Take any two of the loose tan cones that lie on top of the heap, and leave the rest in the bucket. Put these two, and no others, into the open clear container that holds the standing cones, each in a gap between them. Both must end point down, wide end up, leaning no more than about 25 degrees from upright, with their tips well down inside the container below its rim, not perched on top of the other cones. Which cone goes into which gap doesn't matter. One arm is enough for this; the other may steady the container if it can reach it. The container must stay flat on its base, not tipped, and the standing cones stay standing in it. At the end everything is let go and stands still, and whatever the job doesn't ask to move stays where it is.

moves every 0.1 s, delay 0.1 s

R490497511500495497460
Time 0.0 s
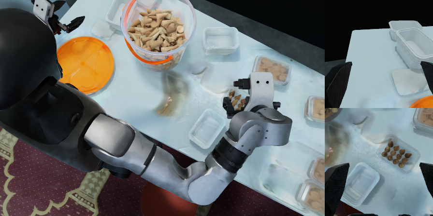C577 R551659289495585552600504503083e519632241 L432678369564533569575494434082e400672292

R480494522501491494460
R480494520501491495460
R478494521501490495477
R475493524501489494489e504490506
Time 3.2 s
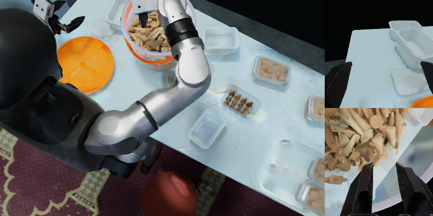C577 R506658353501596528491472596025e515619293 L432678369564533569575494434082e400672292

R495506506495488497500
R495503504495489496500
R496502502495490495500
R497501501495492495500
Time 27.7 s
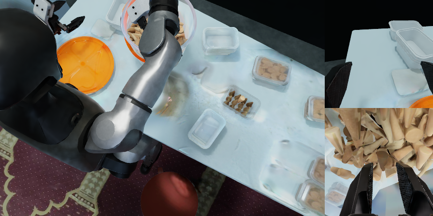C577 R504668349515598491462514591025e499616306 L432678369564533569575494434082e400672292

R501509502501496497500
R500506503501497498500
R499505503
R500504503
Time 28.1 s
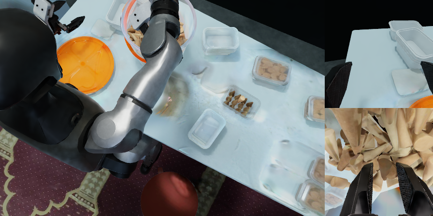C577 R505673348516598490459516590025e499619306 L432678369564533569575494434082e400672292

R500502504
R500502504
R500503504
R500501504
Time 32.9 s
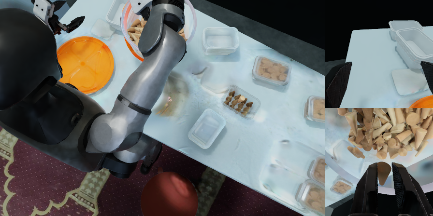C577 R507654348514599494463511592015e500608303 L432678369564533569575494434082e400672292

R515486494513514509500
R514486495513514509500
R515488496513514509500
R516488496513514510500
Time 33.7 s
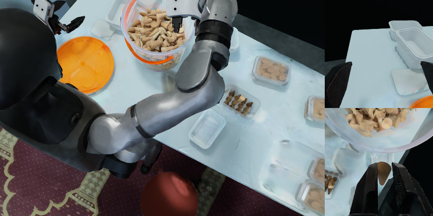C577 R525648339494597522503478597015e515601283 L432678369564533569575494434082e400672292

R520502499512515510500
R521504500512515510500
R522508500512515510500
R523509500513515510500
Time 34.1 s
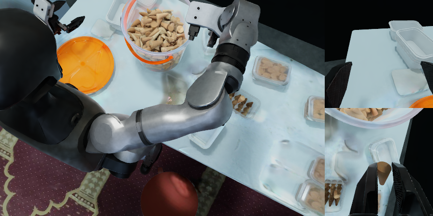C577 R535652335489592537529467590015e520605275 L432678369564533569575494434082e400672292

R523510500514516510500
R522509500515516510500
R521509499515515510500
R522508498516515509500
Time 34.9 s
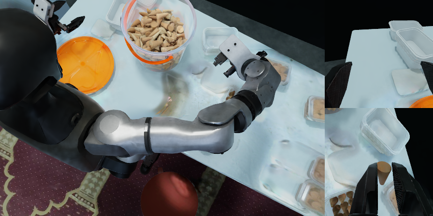C577 R553669323490577563570460559015e524617266 L432678369564533569575494434082e400672292

R524507488516517509500
R523505489516517508500
R522502489515518508500
R521501487514519508500
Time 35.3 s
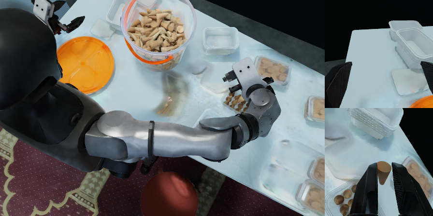C577 R559676315496568573584463540015e525624263 L432678369564533569575494434082e400672292

R518500487514520508500
R516501487513520507500
R512501487512519508500
R511501486512519509500
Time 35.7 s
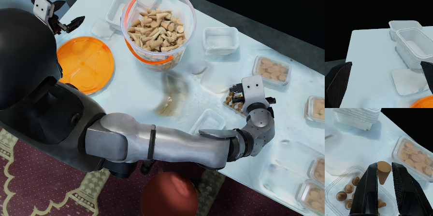C577 R564680306509558581594469512015e524629258 L432678369564533569575494434082e400672292

R508501485512519510500e496506482
R506502486512518510500e496506482
R505496495509511506500
R504494501509509505500
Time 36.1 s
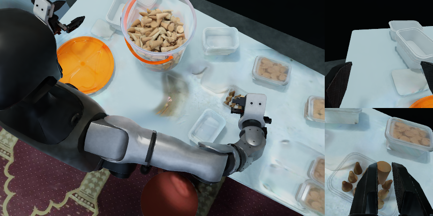C577 R565684298520552583597481488015e523631252 L432678369564533569575494434082e400672292

R504499496508510506500
R503502492507510506500
R503500495507508505500
R501501496506507505500
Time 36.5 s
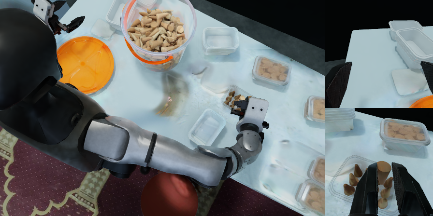C577 R566684297525547584597488478015e522632251 L432678369564533569575494434082e400672292

R501501497506507505500
R502499499504505503500
R502499499504504503500
R501501497504505503500e496505491
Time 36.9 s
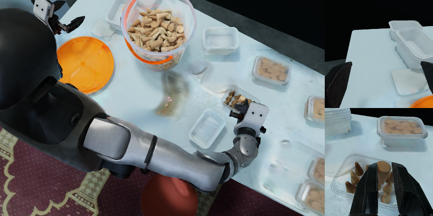C577 R565685294529544585595494470015e521633248 L432678369564533569575494434082e400672292

R501501497503504503500
R500498503
R501496506
R500499503
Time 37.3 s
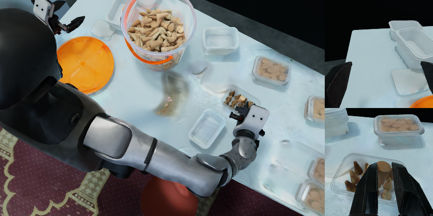C577 R565686293532543585594497466015e521634246 L432678369564533569575494434082e400672292

R501499502
hold
hold
R502504503
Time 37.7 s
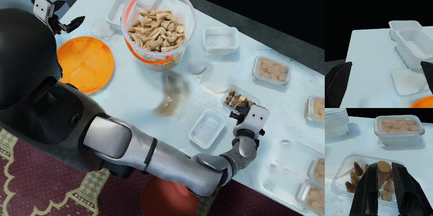C577 R565686293531543585594498466015e521634246 L432678369564533569575494434082e400672292

R503509505
R503512503
R502512499
R501510497
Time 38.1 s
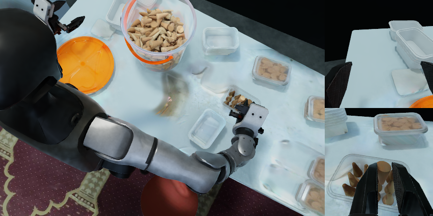C577 R566689295532542585594498466015e520638247 L432678369564533569575494434082e400672292

R500509498e494513497
R500506499e494512496
R502505500
R503503501
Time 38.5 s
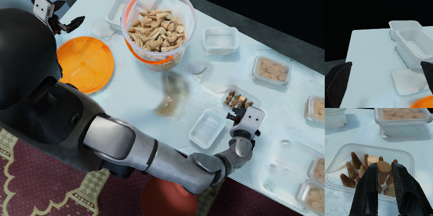C577 R565693294531543585594498466015e518642247 L432678369564533569575494434082e400672292

R501505500
R501502500
hold
hold
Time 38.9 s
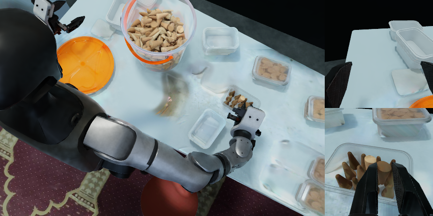C577 R566694294532543585594498466015e518644248 L432678369564533569575494434082e400672292

hold
hold
R500501500500500500517
R500501500500500500517
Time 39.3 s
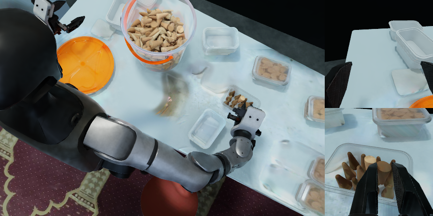C577 R566694294532542585594498466018e518644248 L432678369564533569575494434082e400672292

R500500500500500500510
hold
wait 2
R500494500
R500488500
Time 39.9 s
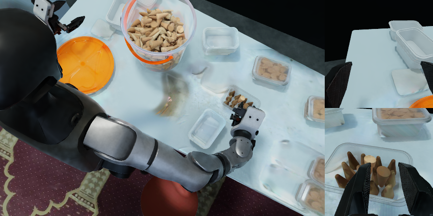C577 R566694294532542585594498466031e518643247 L432678369564533569575494434082e400672292

R494480493497500501500
R488475487494501503500
R481478483493501505500
R479485486494501506500e498462489
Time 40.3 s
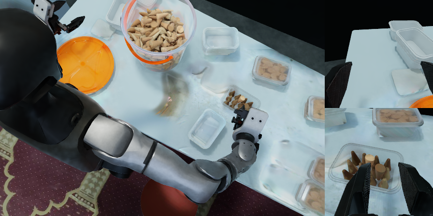C577 R564686289531550581594495467031e519632243 L432678369564533569575494434082e400672292

R482490486494501506500e497471494
R487490491496500504500
R491489497498500502500
R493493495499501502500
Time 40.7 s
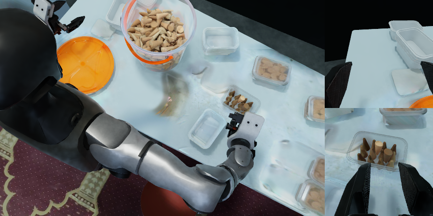C577 R558683283528559576595497468031e519620241 L432678369564533569575494434082e400672292

R494495494498501502500
R495498492498502502500
R495499491497502502500
R495499491497502502500
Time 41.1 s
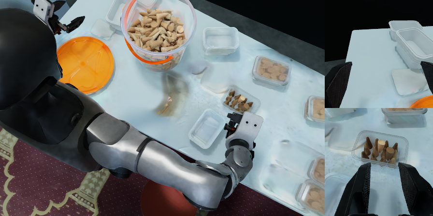C577 R556681282527561574595497468031e519616243 L432678369564533569575494434082e400672292

R495499491497501502500
R496500492
R498501493
R500502495
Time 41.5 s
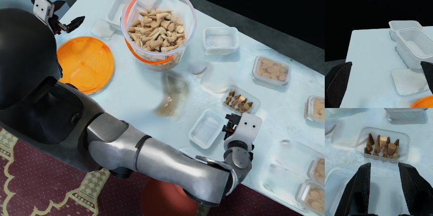C577 R554679280526563573595498468031e519613244 L432678369564533569575494434082e400672292

R500502495
R500502495
R500502495
R501502495
R501502495
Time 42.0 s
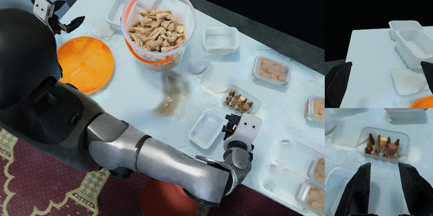C577 R554679280526563573595498468031e519613245 L432678369564533569575494434082e400672292

R501502496
R501502497
R501502497
R501502497
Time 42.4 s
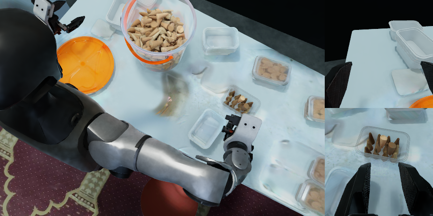C577 R554679280526563573595499467031e519613245 L432678369564533569575494434082e400672292

R501502497
R501502497
R501502497
R501501497
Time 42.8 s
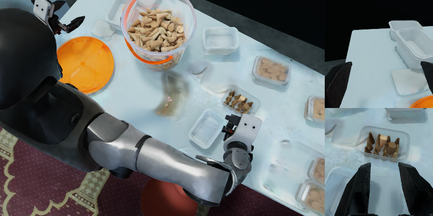C577 R554680280526564573595499467031e519613245 L432678369564533569575494434082e400672292

R501501497
R501501497
R501501497
R501501497
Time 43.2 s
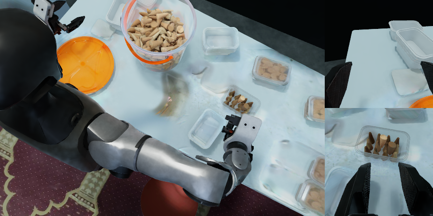C577 R554680279526564573594499467031e519613245 L432678369564533569575494434082e400672292

R501501498
R501501498
R501501498
R501501498
R501501498
done
